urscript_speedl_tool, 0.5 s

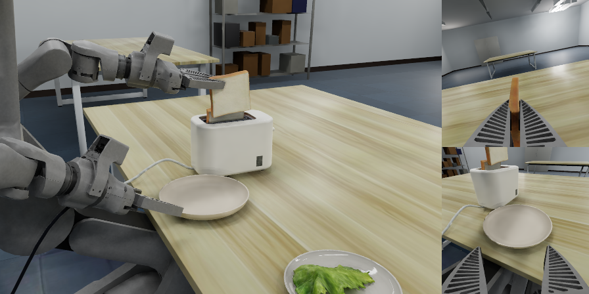R -138 425 813, 53 53 66, 78 1 -63, 119. L -7 219 1086, 90 23 37, 34 18 -92, 15. Camera 483, 0 34 94, 100 0 0

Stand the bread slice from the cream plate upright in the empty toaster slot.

speedl(in_tool([0.000, -0.001, 0.000, 0.00, 0.00, 0.00]), a=5) # right
rq_move(3) # right
speedl(in_tool([-0.035, 0.009, 0.010, 0.03, -0.01, 0.08]), a=5) # left
rq_move(227) # left
